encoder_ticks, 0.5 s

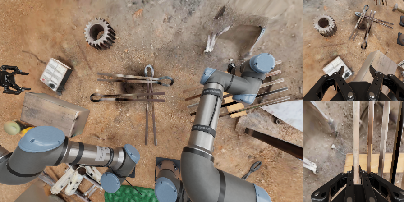R joints -107 -126 -84 -60 90 52, 622 -475 77, -1 1 -100, -93 -36 0, 18. L joints -32 -130 -40 -116 79 127, 519 628 311, 1 -35 -94, -93 -36 12, 87. Camera 464 -166 956, -1 16 -99, 6 -98 -16
835,610,1096,1362,3077,2641,18,1685,565,1590,724,2945,3492,87

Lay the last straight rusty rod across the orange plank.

835,594,1088,1387,3077,2641,0,1685,565,1590,724,2945,3492,87
